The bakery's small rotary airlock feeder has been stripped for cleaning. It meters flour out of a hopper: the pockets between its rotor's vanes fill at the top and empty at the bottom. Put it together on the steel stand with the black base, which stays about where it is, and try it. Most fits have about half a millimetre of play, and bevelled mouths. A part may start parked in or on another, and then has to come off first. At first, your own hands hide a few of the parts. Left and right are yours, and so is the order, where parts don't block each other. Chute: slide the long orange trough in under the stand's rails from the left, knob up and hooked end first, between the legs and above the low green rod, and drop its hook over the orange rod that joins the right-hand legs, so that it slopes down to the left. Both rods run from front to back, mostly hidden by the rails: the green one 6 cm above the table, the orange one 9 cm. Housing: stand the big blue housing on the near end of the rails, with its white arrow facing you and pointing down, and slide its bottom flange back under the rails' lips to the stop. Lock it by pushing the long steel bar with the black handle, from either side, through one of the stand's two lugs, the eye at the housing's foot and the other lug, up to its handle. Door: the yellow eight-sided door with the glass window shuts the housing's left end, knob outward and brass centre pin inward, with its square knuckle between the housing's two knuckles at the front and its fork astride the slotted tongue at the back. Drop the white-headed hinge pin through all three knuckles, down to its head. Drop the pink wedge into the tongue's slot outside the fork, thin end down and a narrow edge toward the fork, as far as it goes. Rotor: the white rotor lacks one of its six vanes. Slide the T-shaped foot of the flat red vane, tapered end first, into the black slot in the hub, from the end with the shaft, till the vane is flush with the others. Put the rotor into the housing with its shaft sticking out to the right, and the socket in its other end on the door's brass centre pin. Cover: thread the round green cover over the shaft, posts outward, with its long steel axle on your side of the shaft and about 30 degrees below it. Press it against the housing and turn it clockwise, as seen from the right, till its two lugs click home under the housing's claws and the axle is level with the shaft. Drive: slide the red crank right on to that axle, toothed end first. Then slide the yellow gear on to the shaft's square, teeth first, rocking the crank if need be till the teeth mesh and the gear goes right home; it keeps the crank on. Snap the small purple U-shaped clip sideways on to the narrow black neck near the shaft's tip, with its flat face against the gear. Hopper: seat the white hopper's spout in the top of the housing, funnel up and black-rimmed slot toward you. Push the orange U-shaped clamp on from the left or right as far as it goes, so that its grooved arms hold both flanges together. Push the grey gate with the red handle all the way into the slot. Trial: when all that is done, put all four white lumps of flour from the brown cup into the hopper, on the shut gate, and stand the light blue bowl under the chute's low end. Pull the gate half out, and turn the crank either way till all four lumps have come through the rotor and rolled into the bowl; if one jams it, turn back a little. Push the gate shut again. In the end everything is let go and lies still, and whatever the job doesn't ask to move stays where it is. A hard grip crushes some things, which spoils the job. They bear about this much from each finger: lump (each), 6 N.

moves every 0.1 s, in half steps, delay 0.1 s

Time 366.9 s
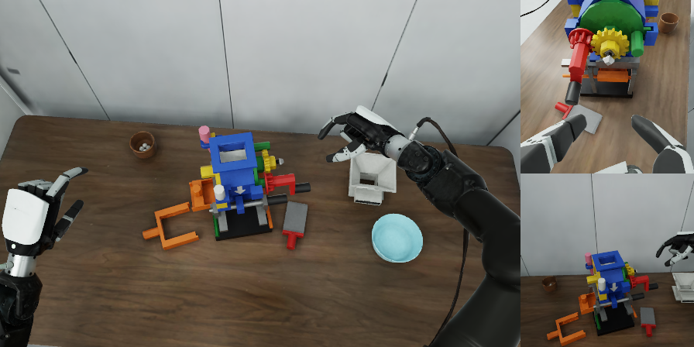C564 R533699360430569480476503597044e585640283 L409691331552559562530420551068e374718227

R566520502517500483500
R570524502514500481500e532526475
R570526500516500477500e534528473
R566522500513502483500
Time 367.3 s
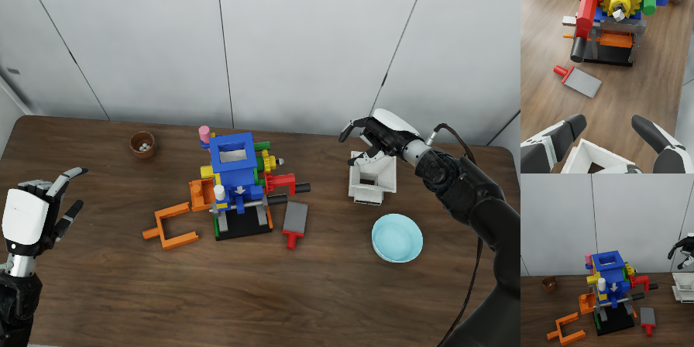C564 R546703360441580488473495596044e589642280 L409691331552559562530420551068e374718227

R566524498512502481500
R570526498514500477500
R562522499512500479500
R566526496510502477500e522520478
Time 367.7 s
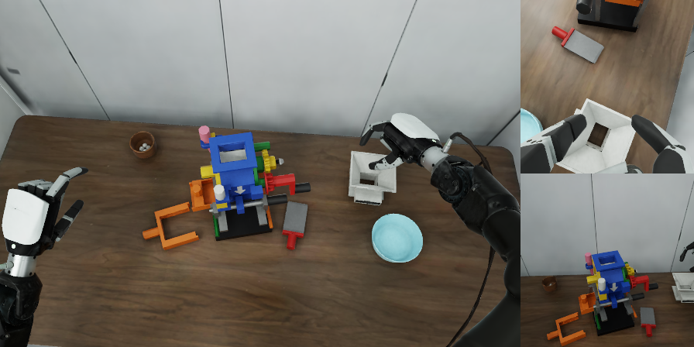C564 R558707360453588495472491596044e593645276 L409691331552559562530420551068e374718227

R570528496512500475500e524524476
R560522497508502481500
R562522495508502479500
R568526494510500473500
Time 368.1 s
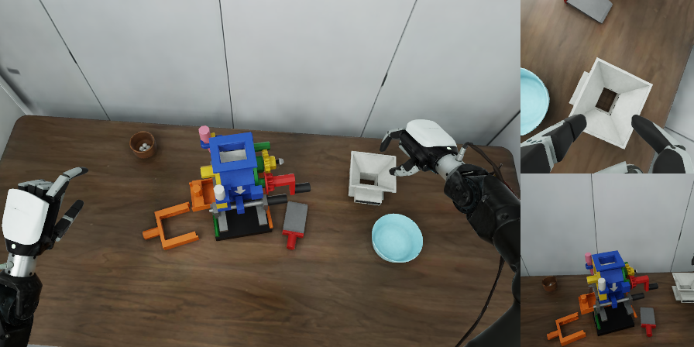C564 R570713360468595501470489595044e596648273 L409691331552559562530420551068e374718227

R560522495508502477500
R562526493506502475500e515516485
R568528492508500471500e515518485
R556522495506502479500
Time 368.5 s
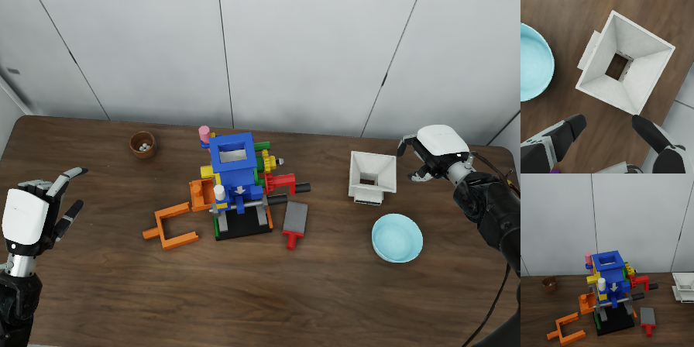C564 R581717359486599506467490594044e598649271 L409691331552559562530420551068e374718227

R558524493504502476500
R563528491505498469500
R551524492504498478500
R555528489502500476500
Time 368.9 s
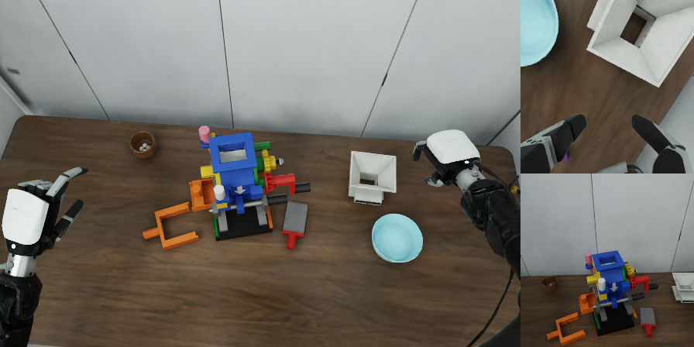C564 R592722358502600510466492594044e599651270 L409691331552559562530420551068e374718227

R563532489503500470500
R549526490502500476500
R547530486500500476500
R555534485501498470500e505522494
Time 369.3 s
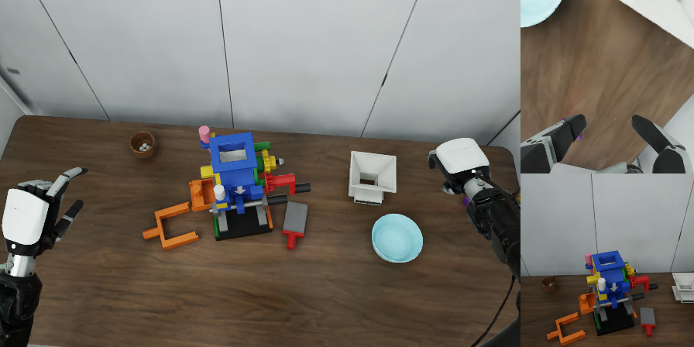C564 R603727356520597511465497594044e599653269 L409691331552559562530420551068e374718227

R545528488500500476500e505522494
R541534484498502480500
R543534484500500476500
R543530484500500476500
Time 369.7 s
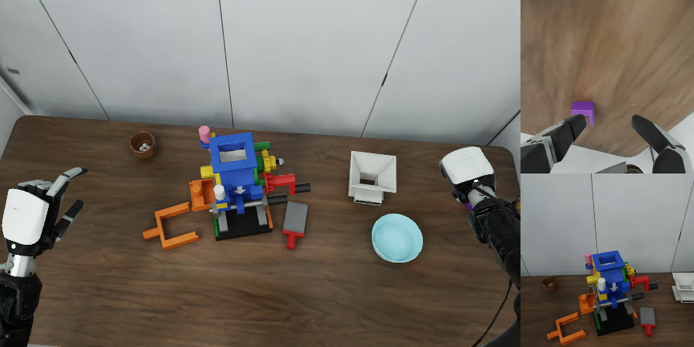C564 R613732353536593511466503594044e600656268 L409691331552559562530420551068e374718227

R519524488497500486500
R513520491499500490500
R515516493501500488500
R515514493501502488500
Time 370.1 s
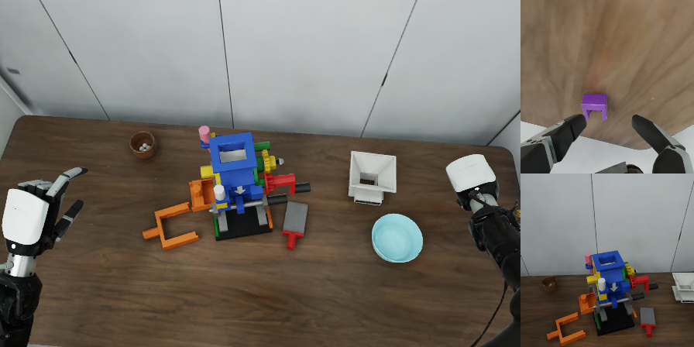C564 R619736351546588509468507595044e600659268 L409691331552559562530420551068e374718227

R511516491499500490500
R505516494497498492500
R506514496499500494500
R506512496499500494500
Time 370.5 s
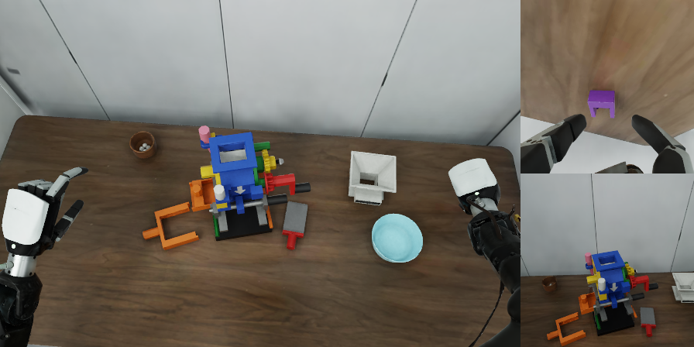C564 R622738349551585508470509595044e600660268 L409691331552559562530420551068e374718227

R508510495499500492500
R506510496499500492500
R500508498
R496506498
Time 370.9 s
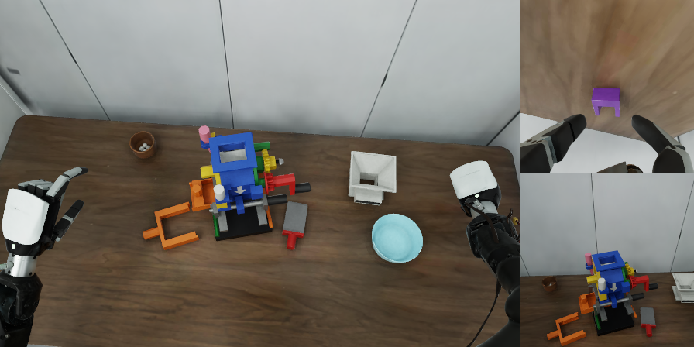C564 R624740348555583508472510596044e600661268 L409691331552559562530420551068e374718227

R494504501
R496504500
R496502502
R496502502
R496502500
hold
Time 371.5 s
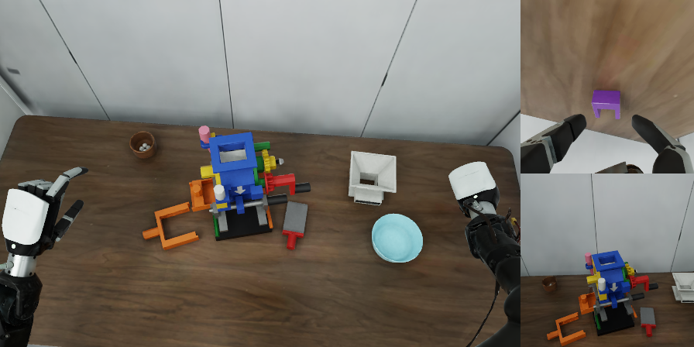C564 R624740348555583508472510595044e599661269 L409691331552559562530420551069e374718227

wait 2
R508512501
R514526501
R518534498
R518536496
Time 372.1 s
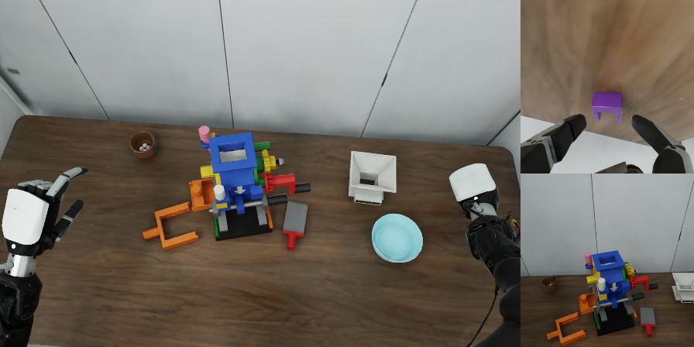C564 R626743348556582508471511595044e599664269 L409691331552559562530420551069e374718227

R514526499
R512518501
R508514503
R508514503
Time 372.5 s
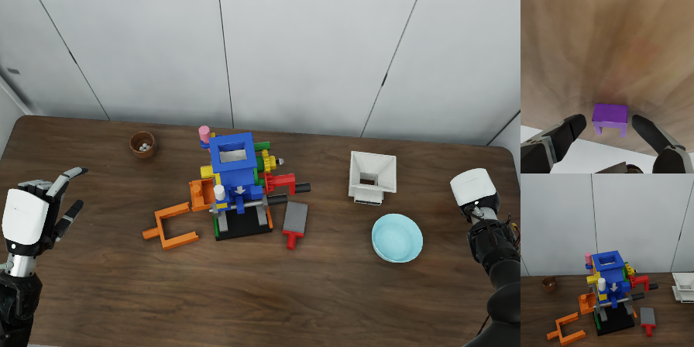C564 R628748348557582507471512595044e597669270 L409691331552559562530420551069e374718227

R504510502500500502460
R500504502500500502460
R498498502500500502473
R498500502500500502472
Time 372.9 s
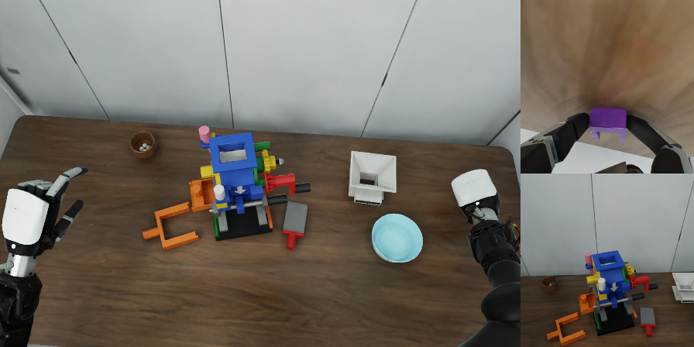C564 R630749348557582507471512595033e597672270 L409691331552559562530420551069e374718227

R498500502500500502472
R498480502
R498460500
R500446502
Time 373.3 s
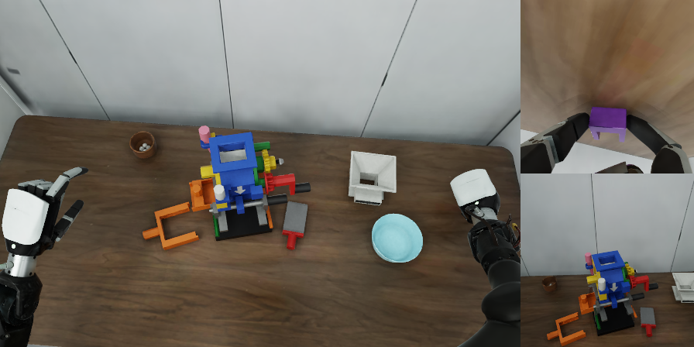C564 R628749348555583507470512595033e597670270 L409691331552559562530420551069e374718227

R510436503
R512454501
R508478501e509490489
R506494499
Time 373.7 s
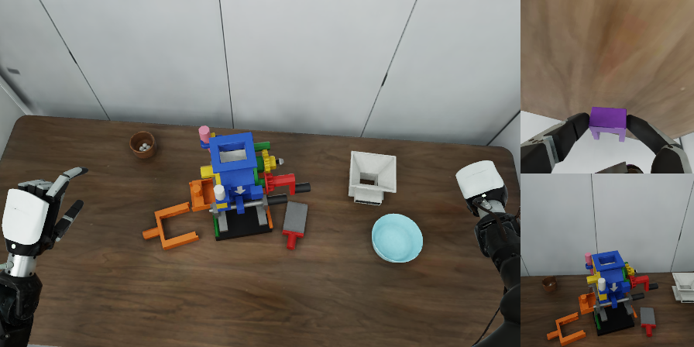C564 R628740349555583508470511595033e599663269 L409691331552559562530420551069e374718227

R506500496
R509498493
R510498495
R506498497
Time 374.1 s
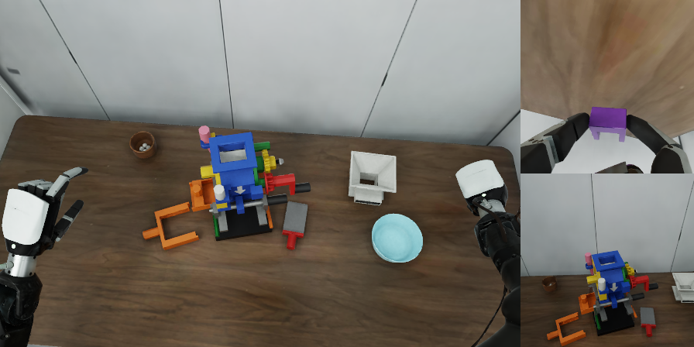C564 R628740349555583508470511595033e600663268 L409691331552559562530420551069e374718227

hold
hold
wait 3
R473474488499506510490
R446448477498510520490
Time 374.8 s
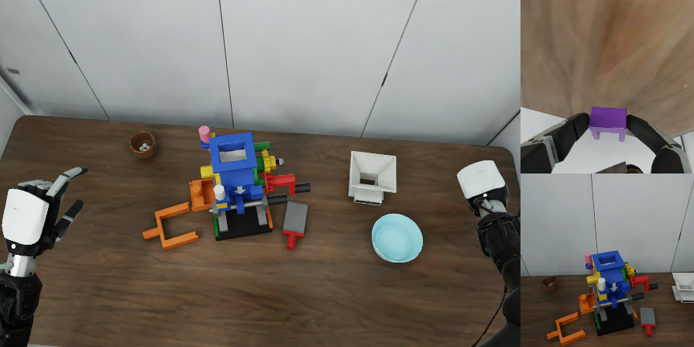C564 R628740348555583506471512595033e600662267 L409691331552559562530420551069e374718227

R419430489498510528490
R406424504501512532490
R407436514500508528490
R415450515498504524490
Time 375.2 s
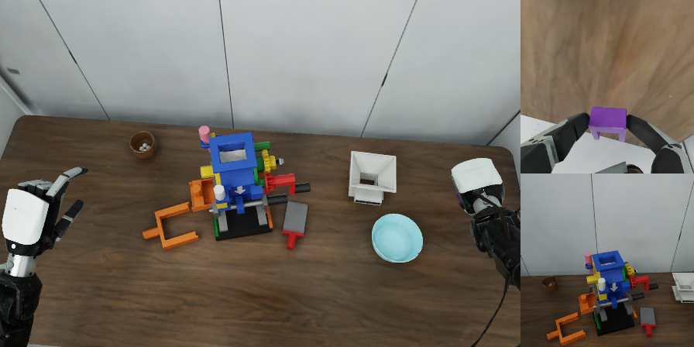C564 R614729344540592499477511597033e603651263 L409691331552559562530420551069e374718227

R427458514498506522490
R431460514498508522490e500488498
R429460516498506522490e498492502
R427462516498506524490
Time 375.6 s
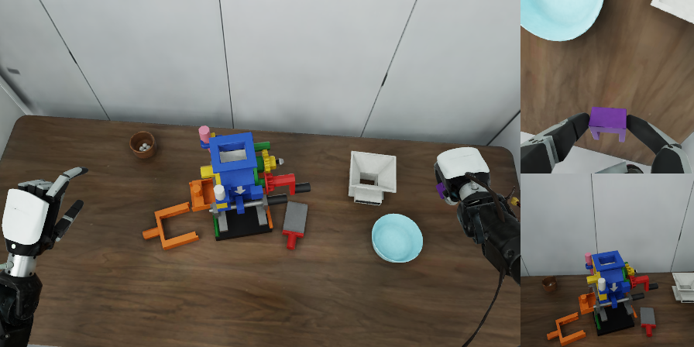C564 R600722346526596494480511597033e603647263 L409691331552559562530420551069e374718227

R427466516496506524490
R425466518496506524490
R423466521496504522490
R421468519496502522490
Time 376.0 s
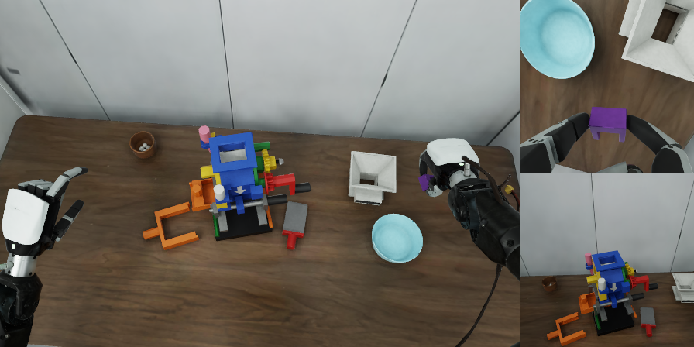C564 R588716348509599490484511598033e602645265 L409691331552559562530420551069e374718227

R421468519496502522490
R423470519496504522490
R423470519494504525490
R421470517494502525490
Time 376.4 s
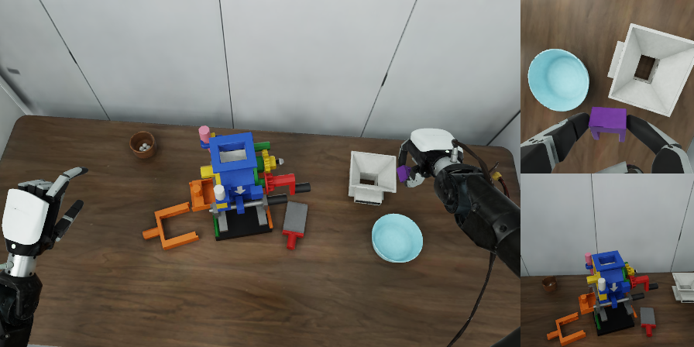C564 R574710351493599486486513598033e599643268 L409691331552559562530420551069e374718227

R425470518494502523490
R427468518494504523490
R425470516492504525490
R427470514492502525490e472480526
